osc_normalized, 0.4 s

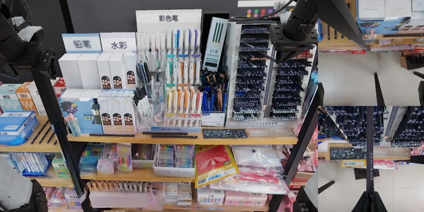R 341 -303 324, 41 0 -91, 0 -100 0, 6. L 272 357 315, 44 1 -90, -1 -100 -1, 98. Camera -251 -6 570, 83 5 -56, 5 -100 -3

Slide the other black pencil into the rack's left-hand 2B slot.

[0.115, -0.003, -0.012, -0.005, -0.277, -0.002, 0.98, 0.000, 0.000, 0.000, 0.000, 0.000, 0.000, -1.00]
